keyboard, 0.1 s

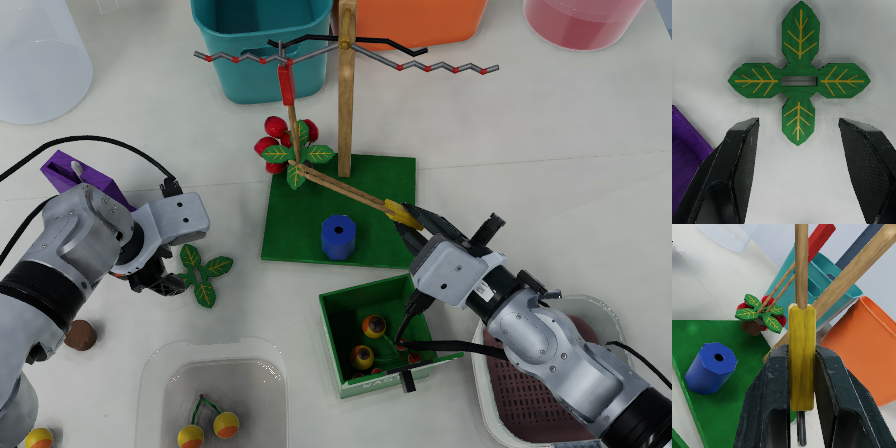R 71 527 277, -64 12 76, 56 -60 57, 12. L -192 646 267, 24 97 10, 42 -1 -91, 45. Camera 682, 0 89 45, 100 0 0

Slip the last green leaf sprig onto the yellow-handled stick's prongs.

R> x12
